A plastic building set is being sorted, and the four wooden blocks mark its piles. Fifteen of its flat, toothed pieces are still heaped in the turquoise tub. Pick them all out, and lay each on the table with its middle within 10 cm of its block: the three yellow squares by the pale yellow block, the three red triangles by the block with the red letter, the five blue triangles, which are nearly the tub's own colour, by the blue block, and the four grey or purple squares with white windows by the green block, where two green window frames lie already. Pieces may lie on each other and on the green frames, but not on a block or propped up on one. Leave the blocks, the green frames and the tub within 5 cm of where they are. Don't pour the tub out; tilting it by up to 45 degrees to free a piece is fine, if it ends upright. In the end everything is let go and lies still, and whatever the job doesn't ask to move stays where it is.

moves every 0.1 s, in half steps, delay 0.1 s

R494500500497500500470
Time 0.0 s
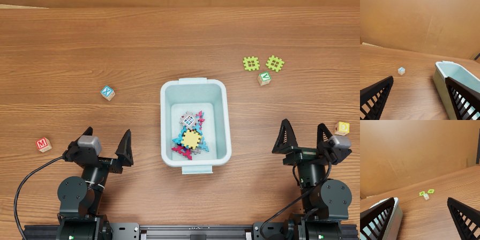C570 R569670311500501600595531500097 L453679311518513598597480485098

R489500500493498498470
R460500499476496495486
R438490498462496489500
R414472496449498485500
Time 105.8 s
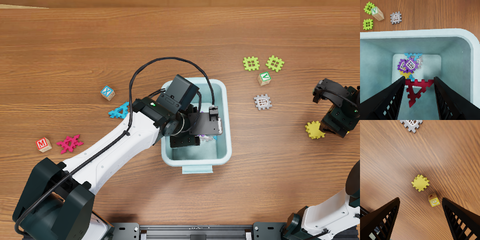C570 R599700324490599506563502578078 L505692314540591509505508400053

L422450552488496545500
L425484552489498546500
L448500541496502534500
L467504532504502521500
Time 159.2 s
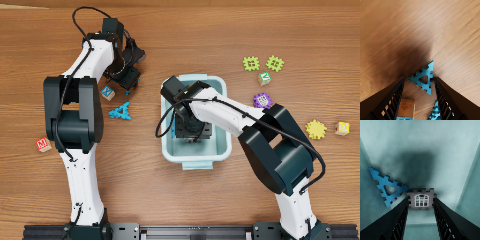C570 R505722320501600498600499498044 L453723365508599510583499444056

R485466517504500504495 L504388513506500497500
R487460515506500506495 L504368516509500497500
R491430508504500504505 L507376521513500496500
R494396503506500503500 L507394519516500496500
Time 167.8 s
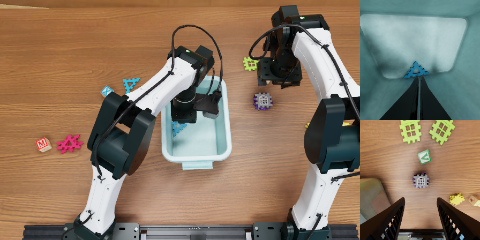C570 R561698348500600498600500498058 L497712327496598481501481402003

R500504497 L504502493495500491500
R500504497 L502502493494500494500
R500504497 L503498497
R500504497
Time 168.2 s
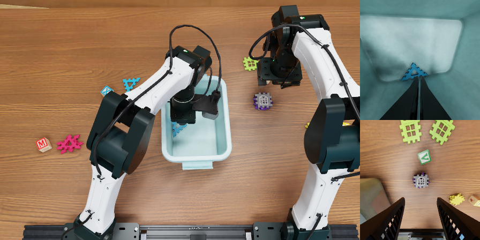C570 R561698348500600498600500499058 L497713326499598478500478402003

hold
R500504497
R500504497
R500504497 L494506500514504512500
R500504497 L490512498525508520500
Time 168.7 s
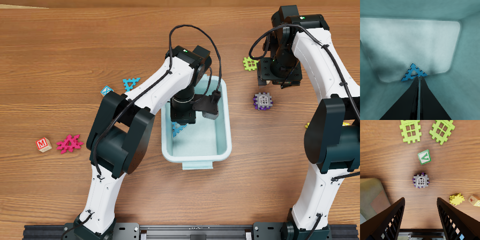C570 R561698348500600498600500499058 L498713326500598478500478402003

R500504497 L472514499535506531500
R500504497 L466500505543504534500
R500504497 L473494512538500525500
L481496515526498516500
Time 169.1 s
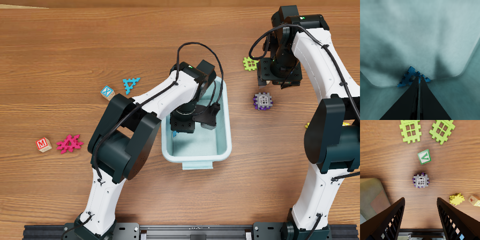C570 R561698348500600498600500499058 L494721325486599492496491400003

L483498517517494509500
L480498516513492507500
L483496514511494506500
L484496510510494507500
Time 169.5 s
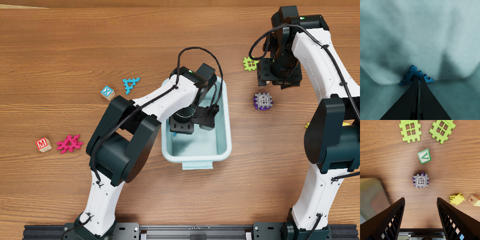C570 R561698348500600498600500499058 L494721326486599495497495400003

L483496508508494509500
L483496508508494509500
L483496508508496509500
L483496508508496509500
L484496507507496507500
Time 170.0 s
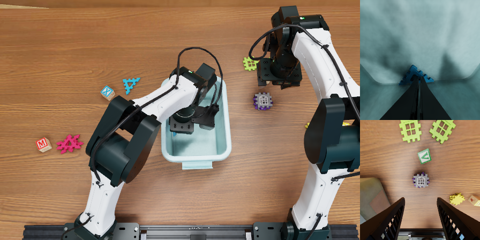C570 R561698348500600497600500499058 L493721326485599496498496400003

L489496505504496504500
L493496501
L496496501
hold
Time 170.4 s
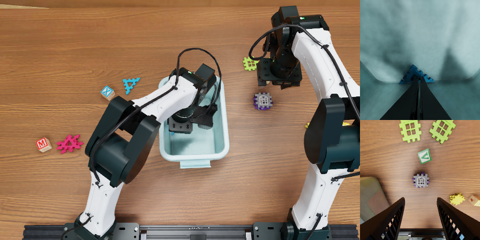C570 R561698348500600497600500499058 L492721327482598498499498400003

hold
L503498500
L504498499
L504498499
L504498499
L504498499
L504498499
L504498499
L503504500
L503512500
L503516500
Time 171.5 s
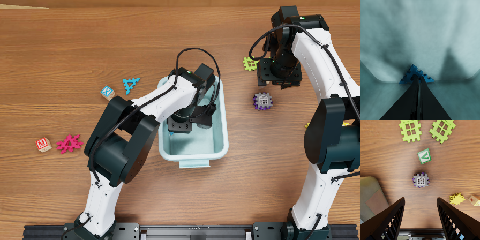C570 R561698348500600497600500499058 L491721327482598499500499400003

L503520500
L504520496499502499500
L507520493499502496500
L520520484496504493500
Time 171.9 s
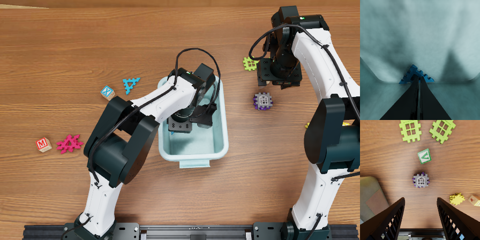C570 R561698348500600497600500499058 L492721328483599501500501400003

L533520474495506489500
L538520470495506486500
L538518467492506483500
L542518463491506481500
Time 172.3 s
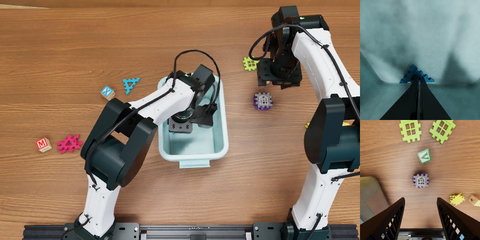C570 R561698348500600497600500499058 L493722328487599504500504400003

L546518459489506480500
L548518457488506478500
L548518457485504478500
L543518459485504481500
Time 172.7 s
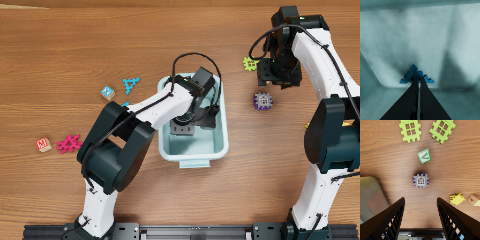C570 R561698348500600497600500499058 L496722326494600505499505400003

L541518461486504483500
L535518464488504487500
L529518467488504490500
L526518470489504494500
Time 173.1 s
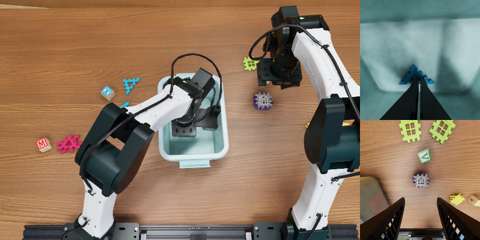C570 R561698348500600497600500499058 L498722325500600504500504400003

L525518471489506494500
L525514471489506494500
L519510474490504496500
L523488484493504493500
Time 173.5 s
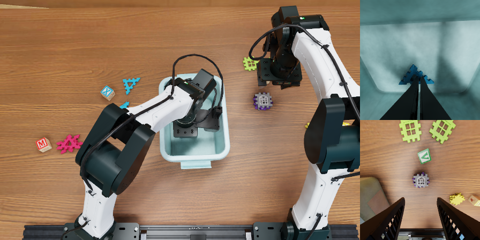C570 R561698348500600497600500499058 L499722324501600503499503400003

L527468494496504493500
L527450496499504493500
L527432505502502493500
L526430516507498490540
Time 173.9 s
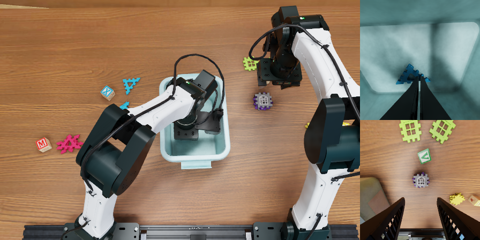C570 R561698348500600497600500499058 L500720321500600497498497400003

L526432522510494490540
L522424518512474492527
L519412515512456492509
L515424510513432493500
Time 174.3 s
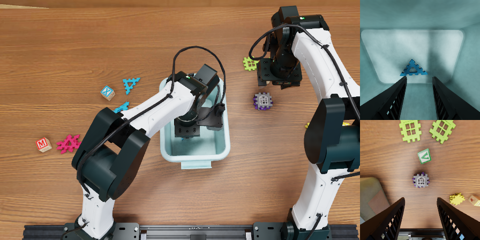C570 R561698348500600497600500499059 L500712321502600498508498400051

L513440507514418495500
L508462506514406498500
L504476507513400499500
L500484506513398502500
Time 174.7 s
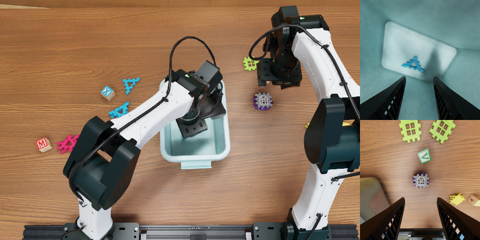C570 R561698348500600497600500499059 L502706320504600503548501412051

L498486510514396500500
L500488511517396500500
L501488513517394500500
L501506513517396500500
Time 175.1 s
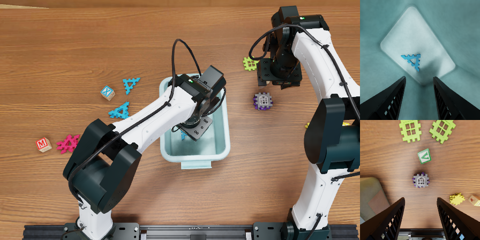C570 R561698348500600497600500499059 L502707319499600507584504446051

L500522514520398500500
L495534513516412502500
L491538508513424505500
L486534514508444506500
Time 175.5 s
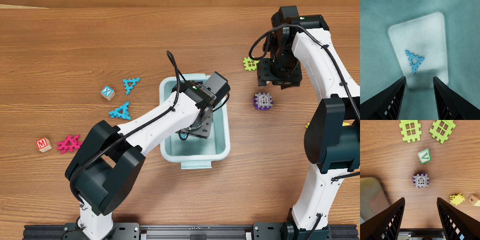C570 R561698348500600497600500499059 L503710320498599512599504484051

L480530516505460509500
L483520517504476507500
L487514515504486507500
L487512512504492507500
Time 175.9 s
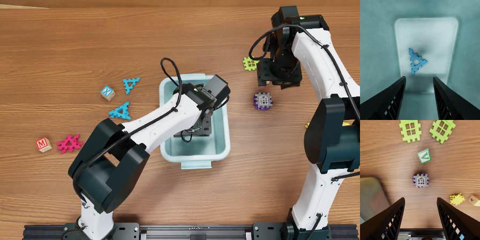C570 R561698348500600497600500499059 L503712320495599513600504503051

L488512511503496509500
L487512512503496509500
L490510512503498509500
L491508511504498507500
